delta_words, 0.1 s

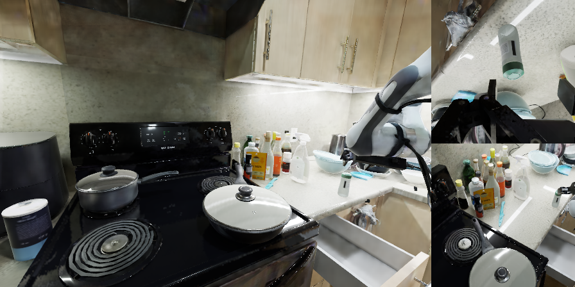R 605 231 713, 21 77 60, -90 -9 42, 71. Camera 365, 0 20 98, 100 -2 0

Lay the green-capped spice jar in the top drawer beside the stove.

R right 12 down 21 away 10 tipnear 1 ccw 2 tipright 4 close 1
